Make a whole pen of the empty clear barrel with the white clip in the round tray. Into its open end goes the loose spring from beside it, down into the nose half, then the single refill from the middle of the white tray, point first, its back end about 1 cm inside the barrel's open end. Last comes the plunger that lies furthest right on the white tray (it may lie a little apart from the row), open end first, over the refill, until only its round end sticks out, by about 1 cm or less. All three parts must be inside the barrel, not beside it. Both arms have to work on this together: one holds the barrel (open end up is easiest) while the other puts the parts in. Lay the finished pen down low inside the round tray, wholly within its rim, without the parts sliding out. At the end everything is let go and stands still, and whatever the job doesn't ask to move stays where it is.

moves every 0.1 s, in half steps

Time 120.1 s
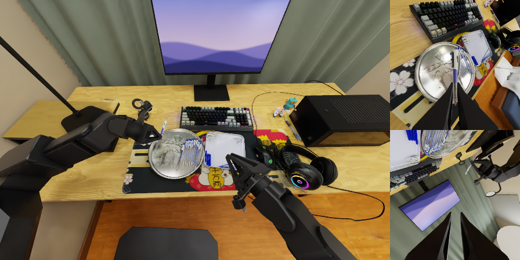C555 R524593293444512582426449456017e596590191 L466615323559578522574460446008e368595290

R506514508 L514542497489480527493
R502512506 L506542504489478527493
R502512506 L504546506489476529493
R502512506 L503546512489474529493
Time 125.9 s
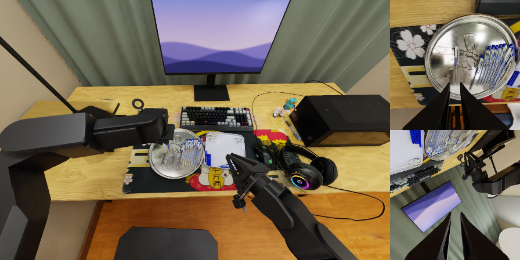C555 R524594294444514582425449457017e596589192 L467629324500600503600500495019e404567293

done
